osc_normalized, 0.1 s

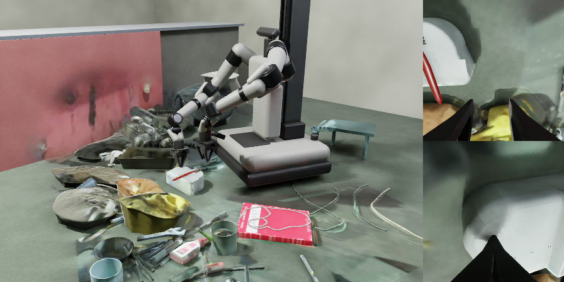R 442 -72 68, -1 27 -96, -27 93 26, 0. L 387 177 202, -1 1 -100, -34 94 1, 34. Camera 896 1711 876, -31 -89 -34, -94 33 0

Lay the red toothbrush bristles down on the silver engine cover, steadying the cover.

[0.000, 0.000, 0.000, 0.000, 0.000, 0.000, 1.00, -0.004, 0.017, 0.008, -0.003, 0.002, -0.003, 0.20]
